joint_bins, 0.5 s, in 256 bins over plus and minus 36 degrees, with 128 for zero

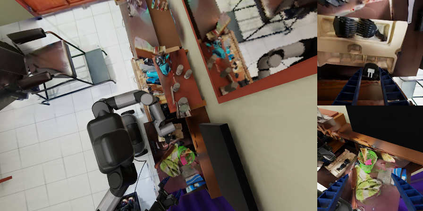R joints 62 -49 -70 -129 56 -58 44, 240 -420 337, 74 30 -60, 37 -93 0, 102. L joints -91 19 -87 -82 -97 -72 -78, 321 -63 85, 0 -2 -100, -99 10 0, 38. Camera 300 3 1360, 3 11 -99, 93 -36 -1

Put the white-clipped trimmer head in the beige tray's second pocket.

128 128 128 128 128 128 128 255 129 122 116 136 129 140 130 0
